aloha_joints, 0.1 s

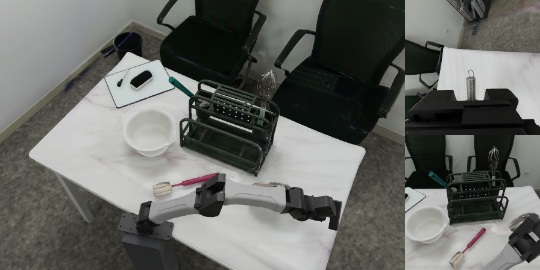R joints -83 144 137 -51 -31 23, 172 -546 97, 57 -39 -72, -79 -2 -61, 16. Camera -473 -314 1302, 58 12 -81, 21 -98 0
[-1.445, 2.505, 2.388, -0.882, -0.540, 0.406, 0.22]

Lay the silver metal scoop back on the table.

[-1.444, 2.551, 2.388, -0.813, -0.557, 0.420, 0.00]
